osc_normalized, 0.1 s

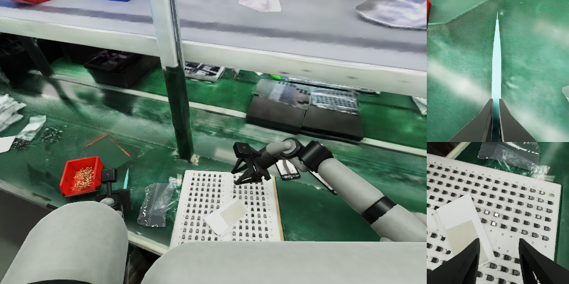R 440 -1 132, -14 73 -67, 98 20 1, 39. L 440 391 24, 73 11 -67, 16 -99 1, 6. Base. Camera 63 60 683, 69 2 -72, 1 -100 -1

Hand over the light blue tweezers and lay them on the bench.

[0.000, 0.000, 0.000, 0.000, 0.000, 0.000, 0.15, -0.005, 0.017, 0.124, 0.004, 0.000, 0.007, 0.98, 0.000, 0.000, 0.000]
